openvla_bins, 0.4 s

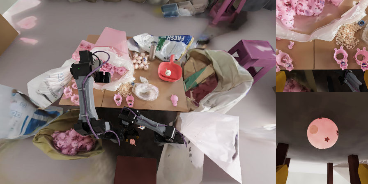R -57 454 1176, 10 90 42, 96 -20 20, 82. L -237 -86 751, 0 2 100, 100 5 0, 93. Camera 1336, 2 -49 -87

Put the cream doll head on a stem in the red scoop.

129 145 141 128 128 128 227 128 128 128 128 128 128 255
